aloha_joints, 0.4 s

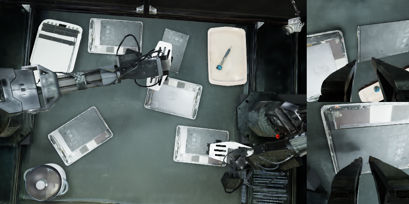R joints 35 -17 61 -9 40 -41, -98 -288 41, 2 13 -99, 12 98 13, 9. L joints 15 42 -29 13 64 -155, 184 -94 72, 25 -18 -95, 93 -25 28, 23. Camera 6 -12 840, 7 -6 -100, 0 -100 6
[0.257, 0.731, -0.503, 0.225, 1.116, -2.700, 0.38, 0.606, -0.303, 1.063, -0.151, 0.692, -0.714, 0.15]

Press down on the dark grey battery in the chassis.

[0.257, 0.731, -0.503, 0.225, 1.116, -2.700, 0.36, 0.773, -0.392, 1.155, -0.226, 0.680, -0.510, 0.13]
